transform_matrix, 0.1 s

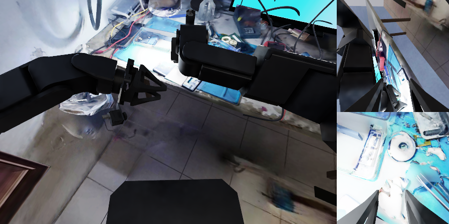R 651 -46 16, 59 -5 -80, -8 -100 0, 39. L 454 43 73, -1 -92 -40, 5 40 -92, 40. Base. Camera 219 23 374, 51 -1 -86, -2 -100 0
right matrix: 0.802 -0.082 0.592 0.651 -0.065 -0.997 -0.049 -0.046 0.594 0.001 -0.805 0.016; gripper: 0.039
left matrix: -0.999 0.050 -0.012 0.454 0.031 0.397 -0.917 0.043 -0.041 -0.916 -0.398 0.073; gripper: 0.040
base: 0.000 0.000 0.000

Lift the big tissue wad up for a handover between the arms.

right matrix: 0.799 -0.082 0.596 0.652 -0.066 -0.997 -0.049 -0.046 0.598 0.000 -0.801 0.020; gripper: 0.038
left matrix: -0.999 0.050 -0.013 0.454 0.032 0.397 -0.917 0.043 -0.041 -0.917 -0.398 0.073
base: 0.000 0.000 -0.001
